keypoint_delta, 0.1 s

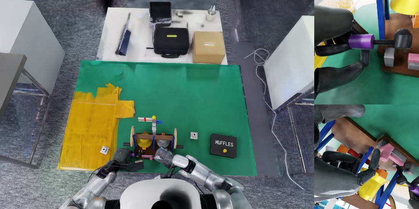R 16 1290 222, -19 96 21, -85 -27 46, 57, tips 82 124 76, 42 147 148, 26 99 68, 2 107 71, -20 113 68. L -148 1318 232, 36 93 0, -35 14 -93, 0, tips 39 -126 64, 8 -118 139, -8 -97 68, -29 -99 69, -49 -98 67. Camera 1326, 1 91 41, 100 -1 0

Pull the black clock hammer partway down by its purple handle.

R490500501496499502504501498t500500500i500500500 L500500500i500500500
